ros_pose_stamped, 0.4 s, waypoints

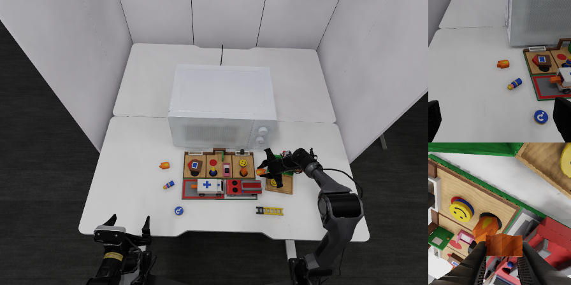R 373 -172 93, 17 49 -86, -88 -32 -35, 27. L 110 295 261, 89 -3 -46, -4 -100 0, 100. Camera -93 47 1073, 52 -1 -85, 2 -100 2
right_pose: {position: {x: 0.3731, y: -0.1718, z: 0.0927}, orientation: {x: -0.808, y: 0.524, z: 0.067, w: 0.260}}
right_gripper: {position: 0.0275}
left_pose: {position: {x: 0.1105, y: 0.2948, z: 0.2609}, orientation: {x: 0.853, y: -0.016, z: 0.521, w: 0.010}}
left_gripper: {position: 0.0998}

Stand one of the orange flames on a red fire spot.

right_pose: {position: {x: 0.4048, y: -0.0827, z: 0.1039}, orientation: {x: -0.932, y: 0.299, z: -0.134, w: 0.157}}
right_gripper: {position: 0.0158}
